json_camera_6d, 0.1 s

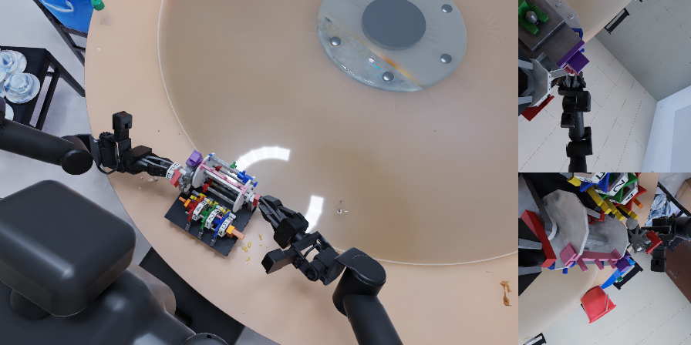R 20 83 837, -61 -63 48, 33 -75 -57, 17. L -256 -10 878, 92 28 -29, -38 38 -84, 26. Camera 1010, 0 -30 -95
{"right": {"position": [0.020, 0.083, 0.837], "rotation": [-0.722, 0.185, -0.666, 0.334, -0.751, -0.570], "gripper": 0.017}, "left": {"position": [-0.256, -0.010, 0.878], "rotation": [0.126, -0.883, -0.452, -0.381, 0.378, -0.844], "gripper": 0.026}}

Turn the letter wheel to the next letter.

{"right": {"position": [0.020, 0.083, 0.837], "rotation": [-0.722, 0.185, -0.666, 0.333, -0.751, -0.570], "gripper": 0.000}, "left": {"position": [-0.255, -0.010, 0.878], "rotation": [0.184, -0.935, -0.302, -0.311, 0.236, -0.921], "gripper": 0.000}}
